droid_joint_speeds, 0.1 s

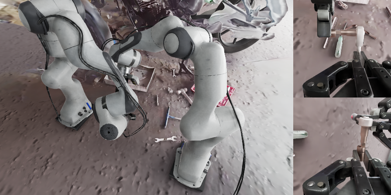R joints 40 34 28 -107 25 99 -55, 54 106 144, -78 -25 -57, -53 -22 82, 15. L joints -78 9 -30 -143 42 108 21, 32 37 122, 71 25 -66, 33 -94 0, 7. Camera -437 -309 898, 61 29 -74, 43 -90 1

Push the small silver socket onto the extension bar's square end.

[0.00, 0.00, 0.00, 0.01, 0.00, -0.01, 0.00, 1.00, 0.00, 0.01, 0.00, 0.01, 0.01, 0.00, 0.00, 1.00]
